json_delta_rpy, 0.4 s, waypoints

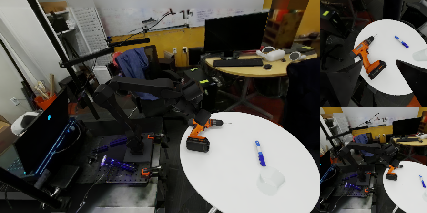R 330 47 219, 50 29 -82, 59 -81 8, 79. Camera 259 -464 706, -15 77 -62, 98 5 -16

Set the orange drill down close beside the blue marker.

{"arm": {"position": {"x": -14.2, "y": 35.2, "z": -93.6}, "rotation": {"roll": -4.1, "pitch": 11.4, "yaw": 24.7}}}
